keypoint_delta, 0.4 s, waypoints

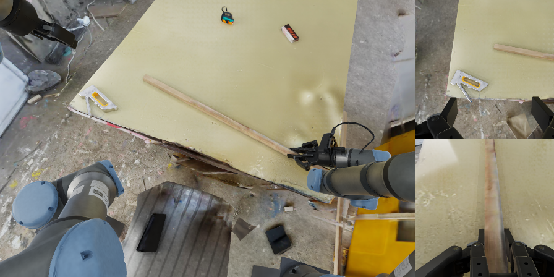R 411 890 373, -68 65 35, 49 5 87, 25. L -344 486 497, 15 89 43, 95 -2 -30, 88. Camera 1025, 7 90 43, 100 -8 0

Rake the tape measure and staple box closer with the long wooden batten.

R517461490482442544457440500
